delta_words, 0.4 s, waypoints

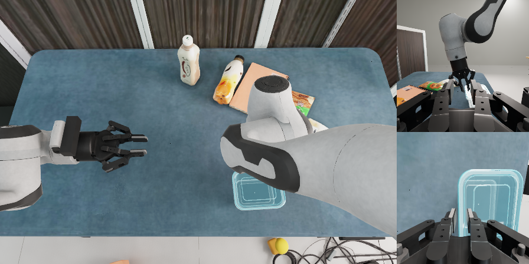R 158 793 244, 5 97 -24, 5 -24 -97, 18. L -160 642 255, 100 1 1, 1 -1 -100, 27. Camera 873, -2 91 41, 100 2 0

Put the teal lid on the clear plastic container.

R left 1 up 68 away 7 close 1 L tipaway 0 open 1
